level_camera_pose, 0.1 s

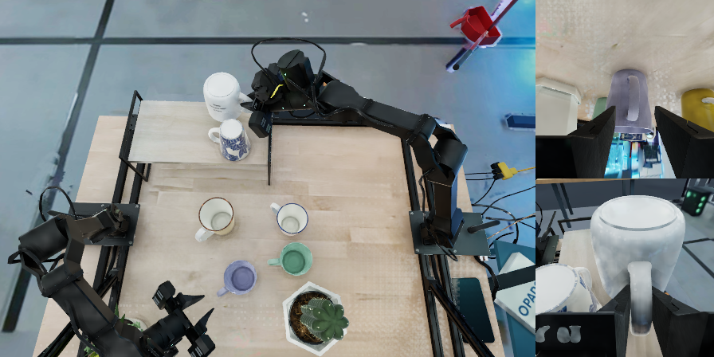R -62 645 461, -84 47 26, 28 -2 96, 14. L -159 794 -27, 54 72 44, -67 5 74, 35. Camera 899, -1 93 36, 100 1 0
R484661365416547526528498596014 L460699243554572544433505574035

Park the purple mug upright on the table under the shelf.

R485662365416548525528499596000 L460699243554571546437499577036
